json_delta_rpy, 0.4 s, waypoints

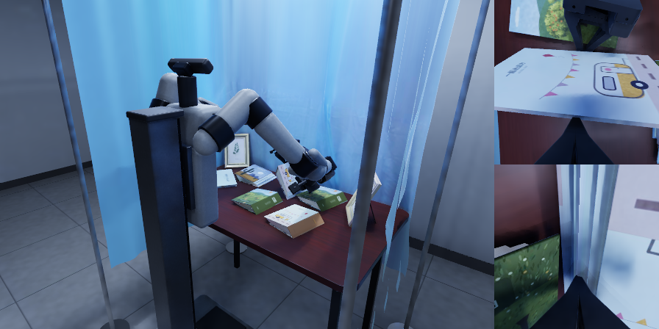R 519 -130 27, 29 58 -76, 10 78 62, 0. L 527 -44 135, 5 -44 -89, -99 7 -9, 0. Camera -636 -760 626, 72 60 -34, 64 -77 0

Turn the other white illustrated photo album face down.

{"right": {"position": {"x": -6.2, "y": -14.1, "z": 5.9}, "rotation": {"roll": -2.5, "pitch": -0.2, "yaw": -0.3}}, "left": {"position": {"x": -7.2, "y": -43.2, "z": 18.0}, "rotation": {"roll": 1.3, "pitch": 5.0, "yaw": -2.7}}}
